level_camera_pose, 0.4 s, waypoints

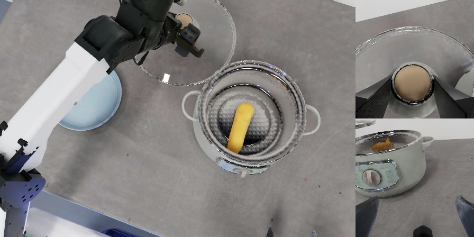R 232 685 -73, 8 22 97, 98 13 -11, 88. L 10 588 349, 45 71 54, 77 0 -64, 45. Camera 804, 0 97 25, 100 0 0
R558671232508522597598513489088 L502647337545571554577500436045

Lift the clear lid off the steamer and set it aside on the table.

L496647346544565562582500442000
